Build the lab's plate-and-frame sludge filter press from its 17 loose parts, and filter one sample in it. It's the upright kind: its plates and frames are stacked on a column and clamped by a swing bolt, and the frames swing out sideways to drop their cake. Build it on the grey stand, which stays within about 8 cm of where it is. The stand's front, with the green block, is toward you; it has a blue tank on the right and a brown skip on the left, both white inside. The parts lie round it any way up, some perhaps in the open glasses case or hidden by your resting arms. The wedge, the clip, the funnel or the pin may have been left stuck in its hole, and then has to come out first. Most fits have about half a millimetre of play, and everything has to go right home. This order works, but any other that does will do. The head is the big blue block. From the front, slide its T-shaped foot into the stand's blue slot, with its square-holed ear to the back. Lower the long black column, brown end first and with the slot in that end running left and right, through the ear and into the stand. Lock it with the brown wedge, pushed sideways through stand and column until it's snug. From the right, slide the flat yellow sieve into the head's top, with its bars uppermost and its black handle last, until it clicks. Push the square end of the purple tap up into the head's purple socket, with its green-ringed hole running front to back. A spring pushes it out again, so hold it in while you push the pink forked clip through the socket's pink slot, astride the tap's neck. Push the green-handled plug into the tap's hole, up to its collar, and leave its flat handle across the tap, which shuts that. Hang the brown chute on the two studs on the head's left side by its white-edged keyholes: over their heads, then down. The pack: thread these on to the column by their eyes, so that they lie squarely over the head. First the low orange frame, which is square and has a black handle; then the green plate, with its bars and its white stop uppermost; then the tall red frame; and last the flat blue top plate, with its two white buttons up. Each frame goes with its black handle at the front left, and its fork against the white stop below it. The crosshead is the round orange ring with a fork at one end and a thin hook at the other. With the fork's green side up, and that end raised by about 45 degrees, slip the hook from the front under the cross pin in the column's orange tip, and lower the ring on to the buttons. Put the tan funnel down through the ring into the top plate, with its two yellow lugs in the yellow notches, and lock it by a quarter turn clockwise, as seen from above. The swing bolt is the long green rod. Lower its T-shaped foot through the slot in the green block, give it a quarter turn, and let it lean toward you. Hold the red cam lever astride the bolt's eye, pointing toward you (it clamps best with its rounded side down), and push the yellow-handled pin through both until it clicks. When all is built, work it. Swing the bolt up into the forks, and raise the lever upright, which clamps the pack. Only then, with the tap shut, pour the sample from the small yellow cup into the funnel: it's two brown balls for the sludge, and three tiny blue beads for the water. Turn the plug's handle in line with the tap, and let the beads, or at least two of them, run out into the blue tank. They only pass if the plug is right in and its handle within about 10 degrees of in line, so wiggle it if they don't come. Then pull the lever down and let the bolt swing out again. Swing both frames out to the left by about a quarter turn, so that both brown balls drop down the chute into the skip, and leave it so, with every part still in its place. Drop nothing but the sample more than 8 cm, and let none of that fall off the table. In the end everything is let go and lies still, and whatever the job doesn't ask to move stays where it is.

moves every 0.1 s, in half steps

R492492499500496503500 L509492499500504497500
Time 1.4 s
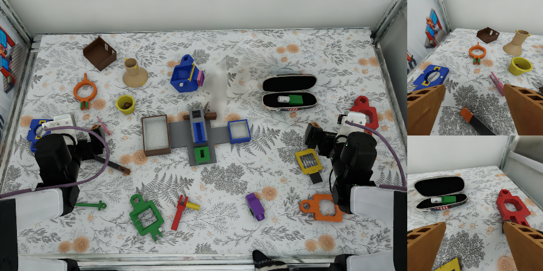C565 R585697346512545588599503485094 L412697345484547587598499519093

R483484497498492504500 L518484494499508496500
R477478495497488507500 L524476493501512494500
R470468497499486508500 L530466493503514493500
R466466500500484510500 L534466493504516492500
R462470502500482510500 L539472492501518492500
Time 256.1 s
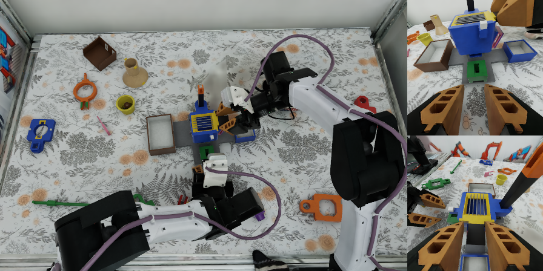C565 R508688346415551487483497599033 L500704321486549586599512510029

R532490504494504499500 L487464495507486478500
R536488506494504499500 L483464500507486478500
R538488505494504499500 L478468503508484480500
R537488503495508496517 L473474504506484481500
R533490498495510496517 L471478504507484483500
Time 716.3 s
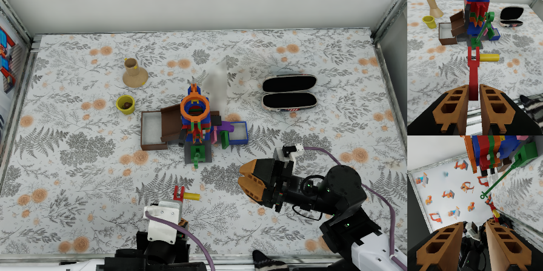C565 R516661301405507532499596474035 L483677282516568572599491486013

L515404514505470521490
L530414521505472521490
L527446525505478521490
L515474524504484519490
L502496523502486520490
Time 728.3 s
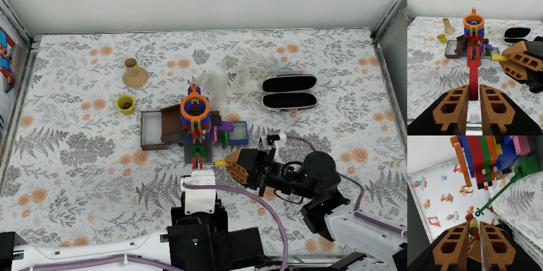C565 R510668311406507532498596474014 L496666294497565576600499504013

R499504506 L488510501
R499500506 L490508500
R498500504 L490508500
R498502504 L490508500
R498502504 L490508500
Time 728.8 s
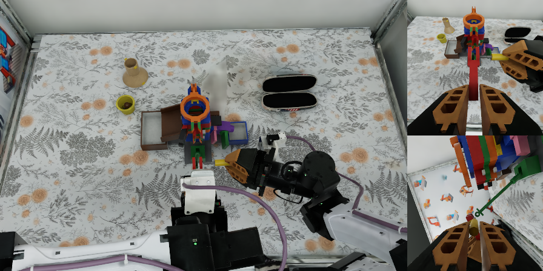C565 R510668312406507532498597474014 L496667294497565576600499504013

R500502503 L490506500
L494502499
R500498503
R500498503
R500496503
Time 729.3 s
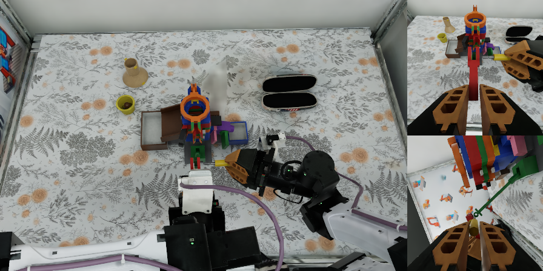C565 R510669312405507532499596473014 L495667294497565576600500504013

R500496503
R500496503
R500496503 L501502502
R500496503
L500502503
L501504504
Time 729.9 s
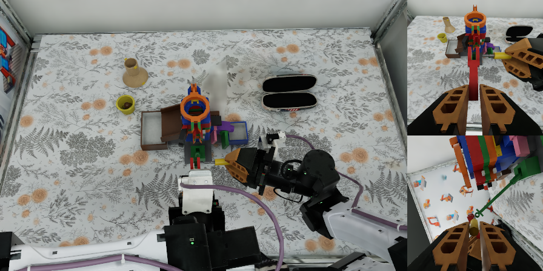C565 R510668312405507532498597474014 L494668294497565576600500504013

L501504504
L502502503
hold
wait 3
L501504502
L501504502499500498490
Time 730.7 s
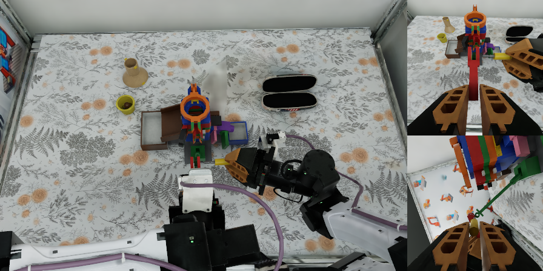C565 R510668312405507532498597474014 L495668295497565576600500504013

L501504502
L503504500
L501504502
L501504502
L500504503
